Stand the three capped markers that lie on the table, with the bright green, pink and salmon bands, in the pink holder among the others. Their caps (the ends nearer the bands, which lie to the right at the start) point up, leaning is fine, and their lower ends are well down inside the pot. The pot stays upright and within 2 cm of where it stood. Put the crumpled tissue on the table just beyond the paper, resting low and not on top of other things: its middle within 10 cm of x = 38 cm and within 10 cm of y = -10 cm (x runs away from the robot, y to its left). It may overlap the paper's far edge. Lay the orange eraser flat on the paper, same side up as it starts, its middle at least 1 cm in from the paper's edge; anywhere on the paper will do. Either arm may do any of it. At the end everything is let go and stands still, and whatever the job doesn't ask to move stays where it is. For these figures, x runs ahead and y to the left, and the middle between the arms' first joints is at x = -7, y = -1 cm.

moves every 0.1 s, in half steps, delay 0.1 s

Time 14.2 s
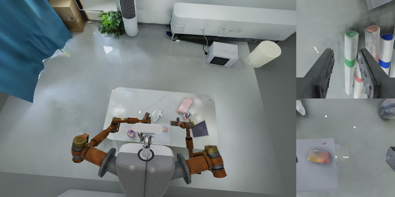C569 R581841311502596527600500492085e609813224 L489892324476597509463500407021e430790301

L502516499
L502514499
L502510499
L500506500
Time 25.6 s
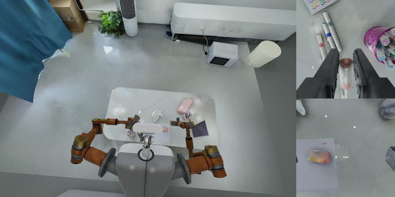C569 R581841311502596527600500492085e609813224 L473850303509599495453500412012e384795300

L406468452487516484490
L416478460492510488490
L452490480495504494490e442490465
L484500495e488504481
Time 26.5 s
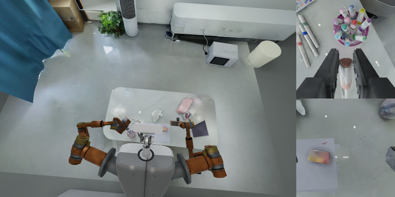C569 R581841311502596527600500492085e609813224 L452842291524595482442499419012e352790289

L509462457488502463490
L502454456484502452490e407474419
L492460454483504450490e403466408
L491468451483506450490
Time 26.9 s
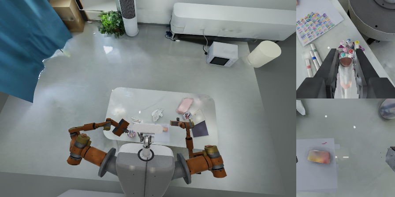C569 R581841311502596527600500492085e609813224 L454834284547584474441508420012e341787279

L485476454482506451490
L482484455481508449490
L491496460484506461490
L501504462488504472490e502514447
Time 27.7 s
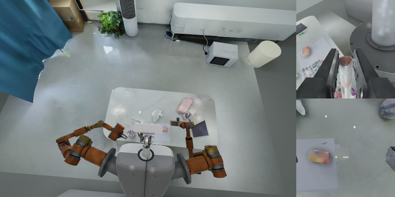C569 R581841311502596527600500492085e609813224 L452828268579543456443525422012e324779258

hold
L500510496502498499490
L500520491504498498490
L499528489
L500530491
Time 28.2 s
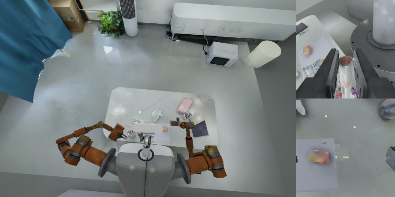C569 R581841311502596527600500492085e609813224 L452831268579544458444527422012e324780256

L501532497
L501532502e514518484
L500532504e516518483
L500532504
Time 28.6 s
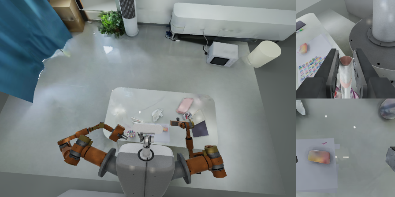C569 R581841311502596527600500492085e609813224 L452838267579544458444527422012e327782254

L498532505
L499532507
L500532509
L498530510
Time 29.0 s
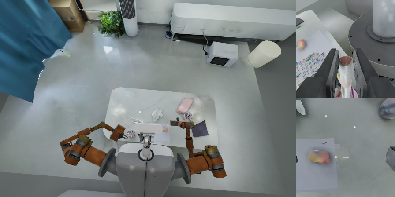C569 R581841311502596527600500492085e609813224 L452845269579544458444527422012e330785253

L498530510
L501530511
L502530513
L500530513
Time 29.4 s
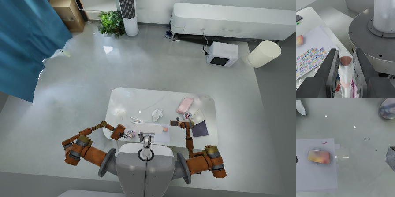C569 R581841311502596527600500492085e609813224 L451852271579544458444527422012e333788253

L501530511
L501530511e521518494
L502530513e521518494
L504530512
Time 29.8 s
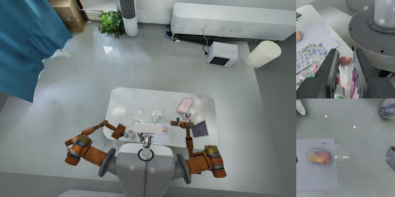C569 R581841311502596527600500492085e609813224 L451859273579544458444527422012e337791254

L505522509
L504516507
L502508504
hold
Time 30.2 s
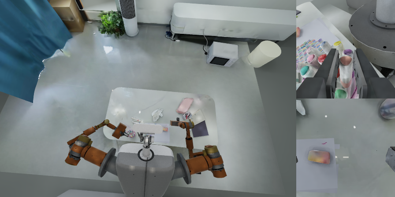C569 R581841311502596527600500492085e609813224 L452863275579544458444527422012e340793254

hold
hold
L500500500502500499514
L500500500502500499512
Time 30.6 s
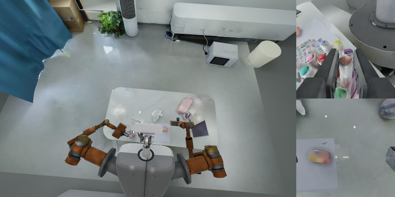C569 R581841311502596527600500492085e609813224 L452864276579544458444527422016e340793254

L496480502
L493462504
L503452528505494509500
L517448550510490520500
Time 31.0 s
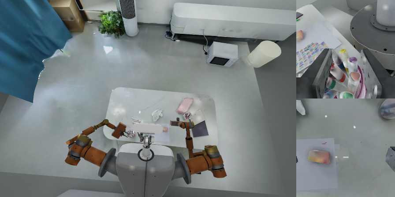C569 R581841311502596527600500492085e609813224 L452858277579545459444527421024e338792256

L535474563517484534500
L545500571519478546500
L549506574522480547500e565538543
L552504575522482547500e597554540
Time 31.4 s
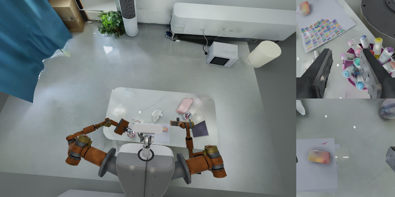C569 R581841311502596527600500492085e609813224 L459855290567570475449519416024e340791265

L554504571518482549500
L553502572518484549500
L554504571517486547500
L553506569516484548500
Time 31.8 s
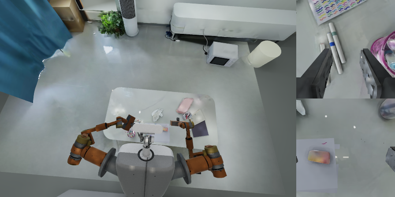C569 R581841311502596527600500492085e609813224 L469857305536593493455511411024e366801277

L550518567514486549500
L547530561511488548500
L538550548511488548500
L530564536509490549500
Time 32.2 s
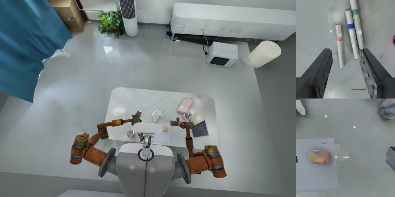C569 R581841311502596527600500492085e609813224 L476862318503600503462504408024e395802290

L519578519506494533500
L511590508505498518500
L502570504502500508500
L502546499
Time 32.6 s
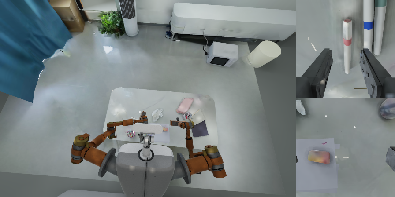C569 R581841311502596527600500492085e609813224 L480881323476597509466500406024e418799292

L502522499
L501504497
hold
hold
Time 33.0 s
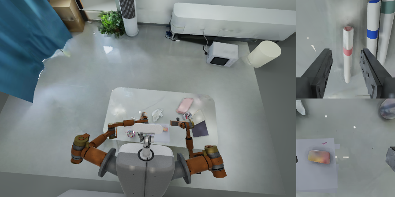C569 R581841311502596527600500492085e609813224 L481885323476597509466500406024e420799291

hold
L504520498
L507538496
L505540497
L504538498
L502526499
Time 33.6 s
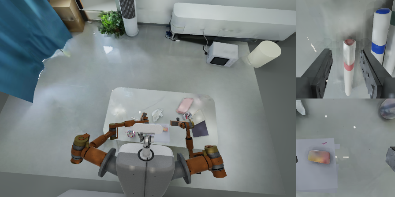C569 R581841311502596527600500492085e609813224 L482892323476597509466500406024e423799289

L501514497
L499508498
L500504500
L500502500498498501482
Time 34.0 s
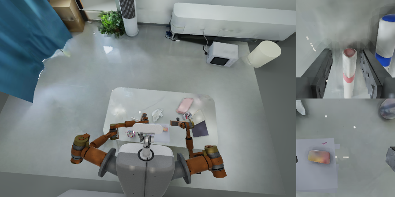C569 R581841311502596527600500492085e609813224 L482895323476597509466500406024e424799288

L502502499498498501482
L502502499500500500495
L500500500500502500495
L500500500500500500495
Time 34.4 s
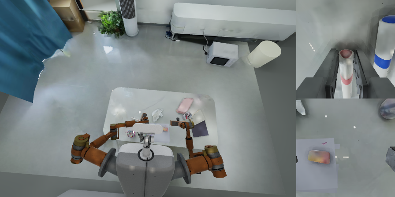C569 R581841311502596527600500492085e609813224 L482895323475597508467499406012e425799288

hold
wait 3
L496482502
L493464504
L490436494498504492490
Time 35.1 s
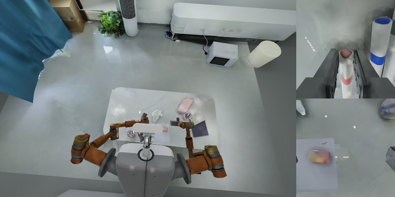C569 R581841311502596527600500492085e609813224 L482893322476597508466499406012e422799289

L486414485495508487490
L477402478493512481490
L476394474490516476490
L464398465487516475490
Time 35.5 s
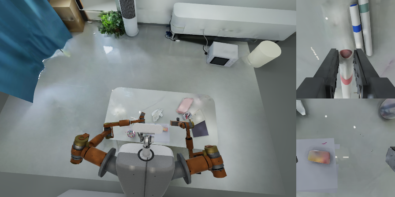C569 R581841311502596527600500492085e609813224 L479873319488599505459500409012e407801291

L455404456487516475490
L441420447485518476490
L432432438483518475490
L422446432483518475490
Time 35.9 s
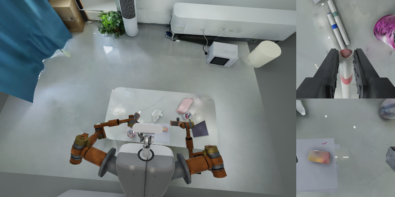C569 R581841311502596527600500492085e609813224 L469853308508600494447500415012e385801289

L419454429483518475490e383494443
L424468435485512483490e402492440
L433478440489508488490
L465488466495506494490
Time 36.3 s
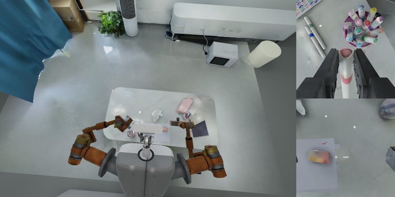C569 R581841311502596527600500492085e609813224 L455844296521596482438499421012e365800280

L489498492
hold
hold
hold
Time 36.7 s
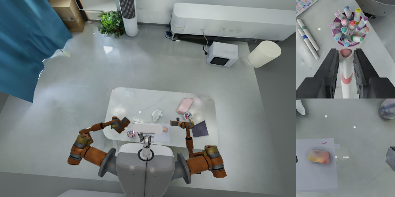C569 R581841311502596527600500492085e609813224 L450843291523595479436499423012e357798276

L501482488492502484490
L503464476482506469490
L493458477474510457490
L486456480469512448490
L478464487465512448490e449482457
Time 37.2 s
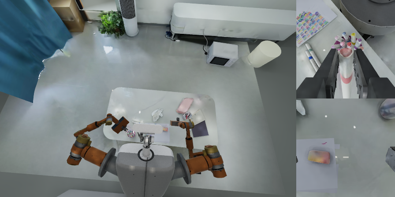C569 R581841311502596527600500492085e609813224 L450835287546581463431506427012e349796271

L475470490466512450490e475494464
L477480494464514451490
L478488496464516451490
L486500498468514460490
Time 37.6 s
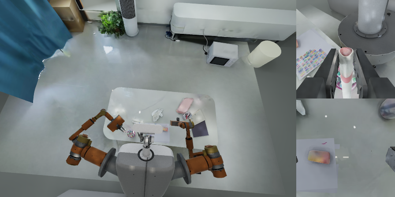C569 R581841311502596527600500492085e609813224 L445830285564551442427513432012e342794265

L495506494475512468490
L500502496486506482490
hold
hold
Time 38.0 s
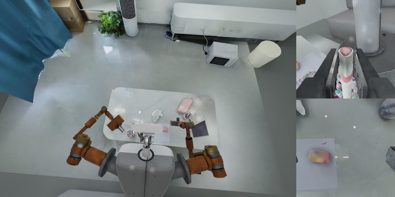C569 R581841311502596527600500492085e609813224 L443830284567523430426519435012e349797267

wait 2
L505508497
L511516495
L513520491501500502490
L515522490
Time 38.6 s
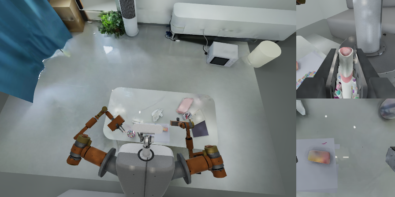C569 R581841311502596527600500492085e609813224 L444831284567523430426519435012e350798267

L511526495
L506530499
L503530501
L501530502
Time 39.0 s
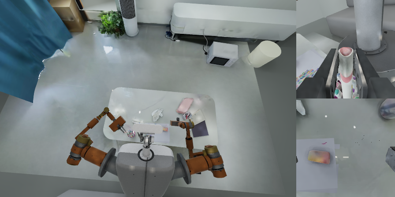C569 R581841311502596527600500492085e609813224 L446837283567523430426519435012e352799267

L502530504
L500530504
L501528506
L501528506
